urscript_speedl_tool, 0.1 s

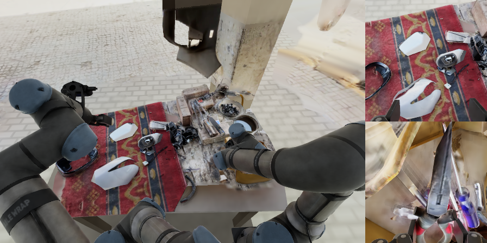R 385 941 491, 44 89 -8, 45 -14 88, 50. L -324 527 431, -1 89 46, 100 -1 4, 87. Camera 1000, 0 76 65, 100 0 0

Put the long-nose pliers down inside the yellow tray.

speedl(in_tool([0.000, 0.000, 0.000, 0.00, 0.00, 0.00]), a=5) # right
rq_move(58) # right
speedl(in_tool([0.000, 0.000, 0.000, 0.00, 0.00, 0.00]), a=5) # left
rq_move(0) # left
